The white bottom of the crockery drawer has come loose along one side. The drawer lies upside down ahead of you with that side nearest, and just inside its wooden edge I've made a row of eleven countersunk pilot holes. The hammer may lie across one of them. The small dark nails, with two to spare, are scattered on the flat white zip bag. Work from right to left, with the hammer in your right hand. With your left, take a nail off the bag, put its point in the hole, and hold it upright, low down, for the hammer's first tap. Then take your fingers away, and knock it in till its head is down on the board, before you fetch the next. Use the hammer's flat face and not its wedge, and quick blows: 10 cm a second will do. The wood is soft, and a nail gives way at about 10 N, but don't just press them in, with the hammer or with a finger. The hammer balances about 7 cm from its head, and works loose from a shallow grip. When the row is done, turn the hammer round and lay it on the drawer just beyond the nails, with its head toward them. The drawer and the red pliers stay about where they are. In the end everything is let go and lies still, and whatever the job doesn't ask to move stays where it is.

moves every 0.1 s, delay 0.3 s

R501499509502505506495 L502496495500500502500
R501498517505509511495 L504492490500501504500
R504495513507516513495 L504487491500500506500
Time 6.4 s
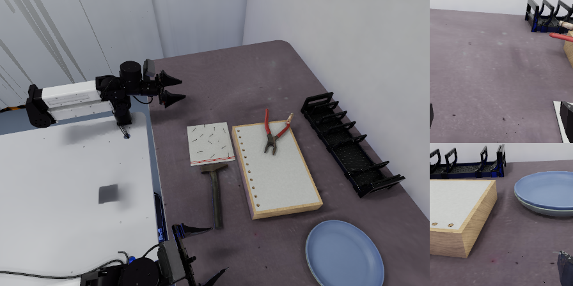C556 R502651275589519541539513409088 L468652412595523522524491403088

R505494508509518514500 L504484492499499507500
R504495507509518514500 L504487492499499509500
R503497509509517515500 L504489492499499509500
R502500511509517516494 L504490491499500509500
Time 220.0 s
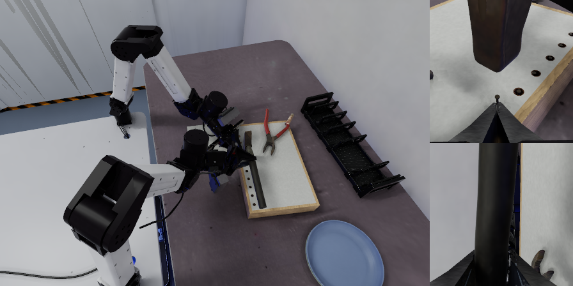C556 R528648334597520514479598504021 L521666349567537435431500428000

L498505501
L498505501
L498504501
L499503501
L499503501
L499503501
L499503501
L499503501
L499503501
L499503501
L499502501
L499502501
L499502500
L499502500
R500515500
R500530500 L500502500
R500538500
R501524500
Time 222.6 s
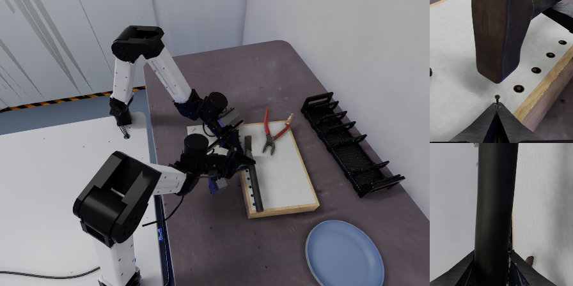C556 R527649334597519512481598507021 L520667349566538435430500429004

R503497502 L491488518
R505497503 L489485519499500497500
R502513501 L494486510499501495500
R498529500 L500488501499502495500
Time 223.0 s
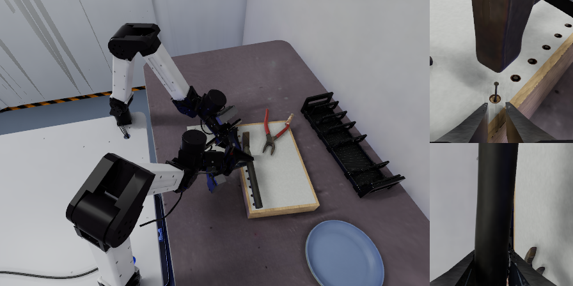C556 R526650335597520513479598504021 L518667352565540436431498428012

R495537498 L503489497499502495500
R499506501 L504489497499501495500
R502486502496499501490 L504489498499501495500
R504475503494498502490 L504489498499501495500
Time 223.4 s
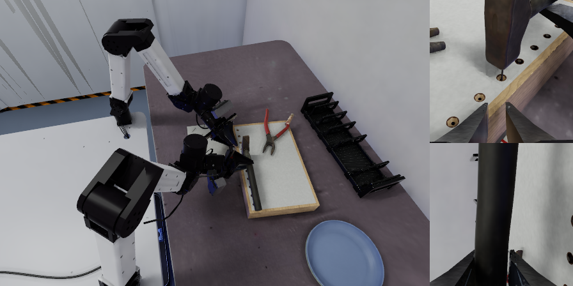C556 R526655335597519513480598507021 L515666357565541436431497428012

R502494502 L503491498499501496500
R498521500 L503493499
R495540498 L502496499
R498510500 L501497499
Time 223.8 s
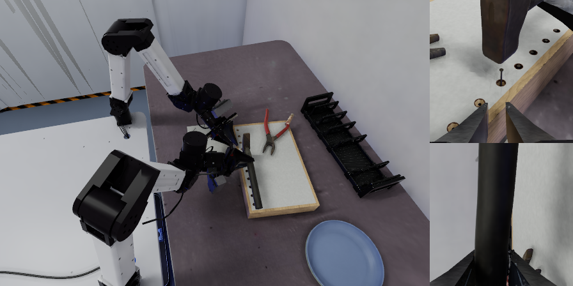C556 R527650336598518513481598507021 L515664356566539435430499428012

R502486502496498502490 L501498500
R504475503495498502490
R502494502
R498521500
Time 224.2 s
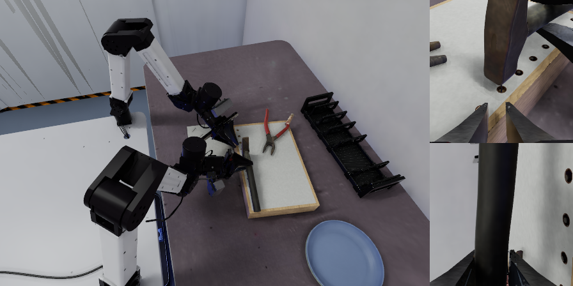C556 R526655335597519512480598506021 L515664356566538435430499428012

R494540498497499502490
R498510500
R502485502496498502490
R504475503495498502490
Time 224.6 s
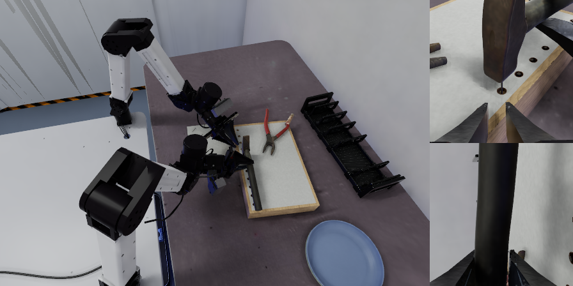C556 R527656335598518512481598508021 L516663356566537435430499428012

R502494502
R498522500
R494540498497498501490
R498509500
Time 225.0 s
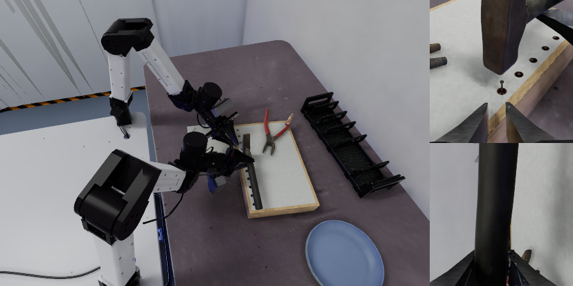C556 R527652335597519512480598507021 L516663356566537435430500428012

R502485502496498502490
R504475503494498503490
R502494502
R498522500
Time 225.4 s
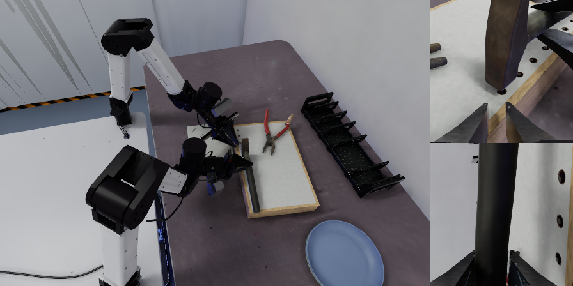C556 R526657335598518512481598508021 L516663356566537435430500428012

R494540498
R498509500
R502485502497498501490
R504475503495498502490
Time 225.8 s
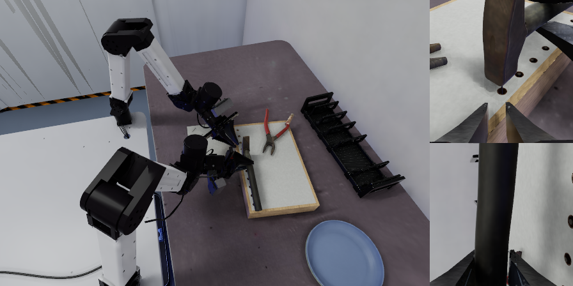C556 R527658335598518512481598508021 L516663356566537435430500428012

R502494502
R498521500
R495540498
R499510500
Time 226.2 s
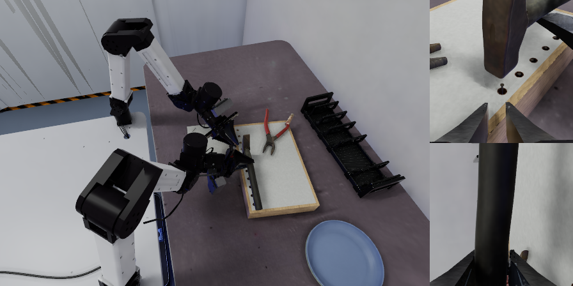C556 R527652336598518512481598507021 L516663356566537435430500428012

R502485502496498502490
R504474503495498502490
R502494502
R498522500
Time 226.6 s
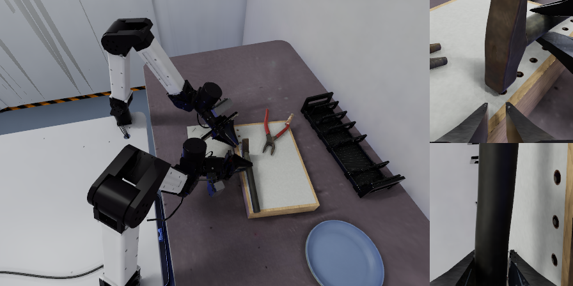C556 R526657335597519512480598506021 L516663356566537435430500428012

R494540497497498501490
R498509500
R502484502496498502490
R504474503495498503490
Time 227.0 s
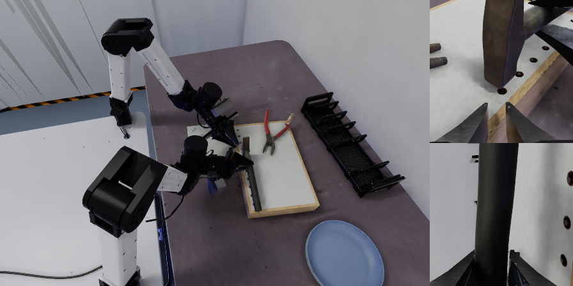C556 R527658335598518512481598507021 L516663356566537435430499428012

R502494502
R498523499
R495538498
R496524499
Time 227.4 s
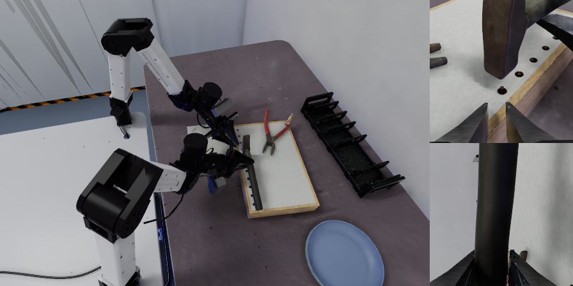C556 R527653335597519513480598506021 L516663356566537435430499428012

R499506501497498501490
R500498501494498502490
R501493501494498502490
R502491502496498502490
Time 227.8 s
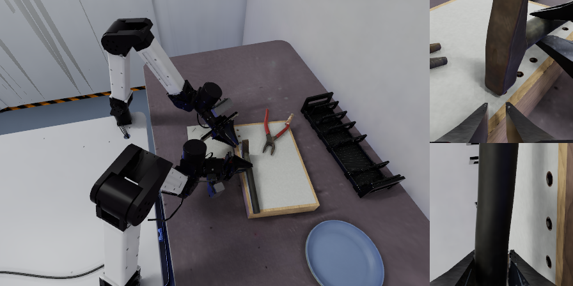C556 R527659335598517512482598510021 L516663356566537435430499428012

R503489503
R503489503
R502491502
R502491502
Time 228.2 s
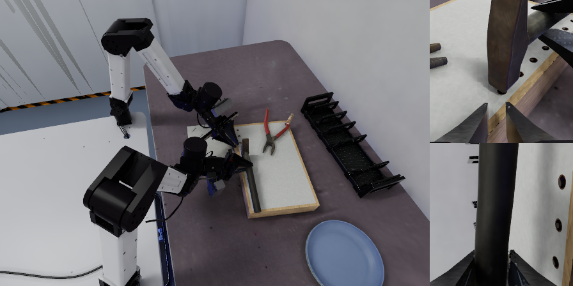C556 R527657335597519512480598505021 L516663356566537435430499428012

R502491502
R503490503
R503493502
R502496502
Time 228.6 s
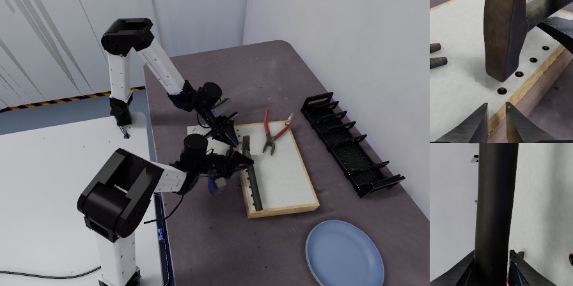C556 R527654335597520512479598505021 L516663356566537435430499428012

R501498501
R501498502
R501498502
R501497502
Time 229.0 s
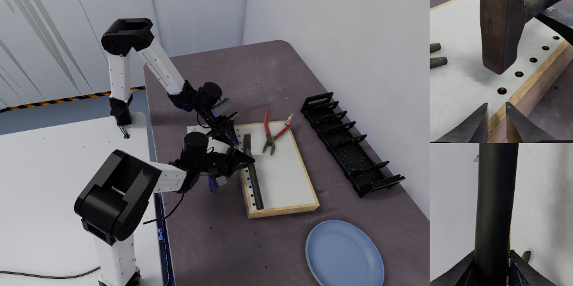C556 R527653335597520512479598505021 L516663356566537435430499428012

R501497501
R501498501
hold
hold
hold
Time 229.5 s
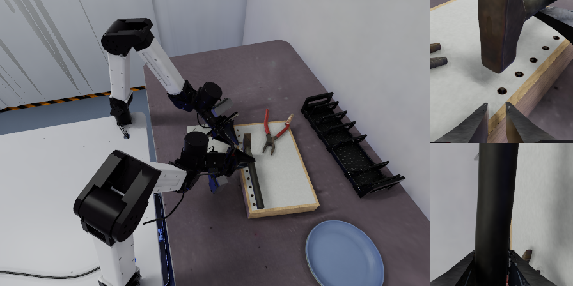C556 R527652335597520513479598505021 L516663356566537435430499428012

hold
R498515498
R495530497
R493540495
R498504498
R503472501
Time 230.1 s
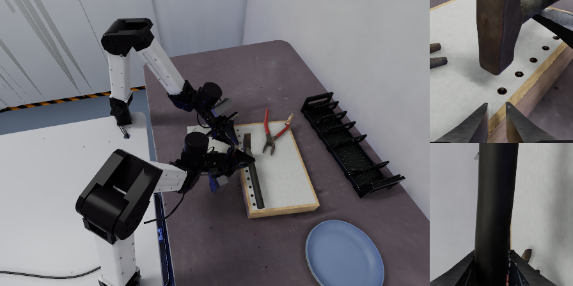C556 R527655336597520513480598505021 L516663356566537435430499428012

R500490499497499501490
R497518498
R493543496497500501490
R498507499
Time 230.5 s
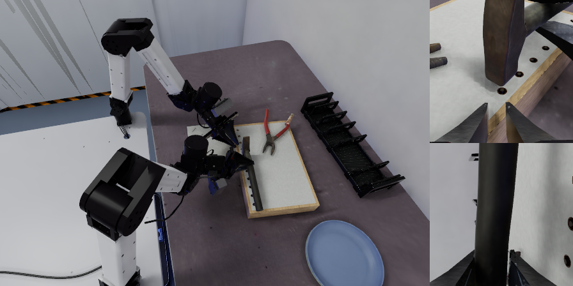C556 R527654335597519513480598506021 L516663356566537435430499428012

R502470502497499501490
R500490500497499502490
R497518498
R493541496497500502490
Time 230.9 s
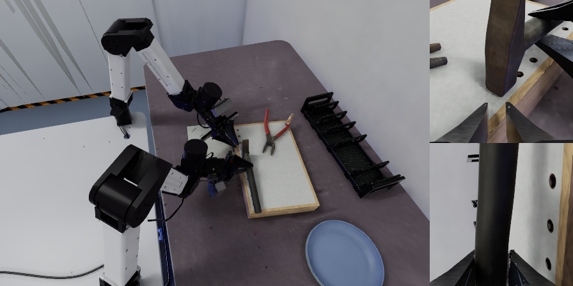C556 R527656335597520513480598504021 L516663356566537435430499428012

R494528497
R499493500
R503470501496499502490
R503475501497499501490
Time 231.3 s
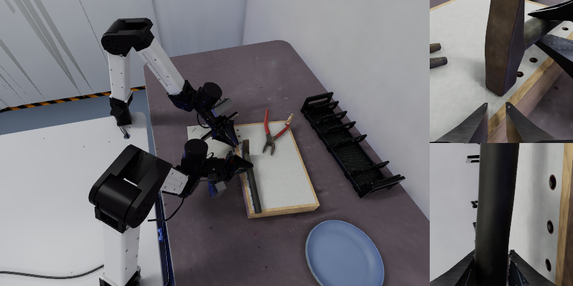C556 R527660335598517513482598509021 L516663356566537435430499428012

R501489500
R498506499
R499506499
R499504499
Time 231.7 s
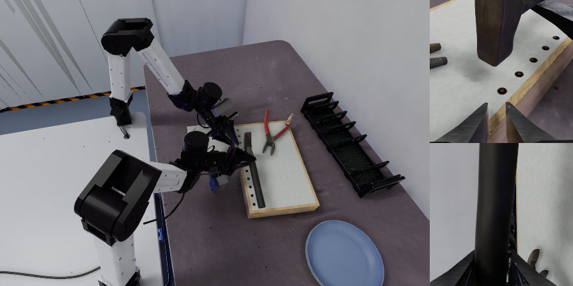C556 R528651336597518513481598506021 L516663356566537435430499428012

R499504499
R499503499
hold
hold
